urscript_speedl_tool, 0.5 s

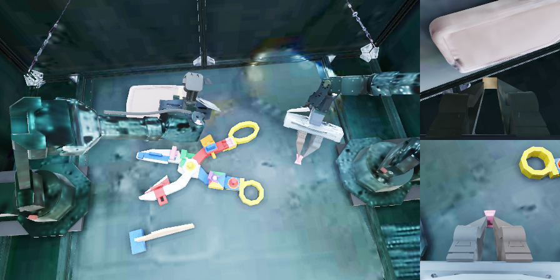R 257 728 249, -18 81 -56, -95 2 32, 8. L -97 731 430, -25 56 79, -94 -34 -6, 17. Camera 795, -1 93 37, 100 1 0

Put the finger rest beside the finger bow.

speedl(in_tool([0.048, 0.251, -0.001, -0.66, 0.04, 0.83]), a=5) # right
rq_move(255) # right
speedl(in_tool([0.064, 0.040, -0.131, 0.51, 0.00, 1.88]), a=5) # left
rq_move(241) # left
